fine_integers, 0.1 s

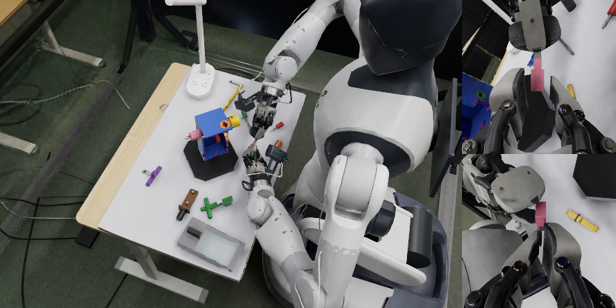R 304 -27 119, 2 80 -60, 70 -44 -56, 2. L 303 14 103, 44 -89 -10, -70 -27 -66, 23. Camera 110 743 1244, 19 -51 -84, -94 -35 0
30437,-2737,11941,-20919,-8455,-4534,225,30287,1392,10284,13108,-17131,19169,2334

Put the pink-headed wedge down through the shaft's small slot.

30456,-2727,11955,-20915,-8449,-4545,0,29635,2551,10428,13148,-17136,19168,2419
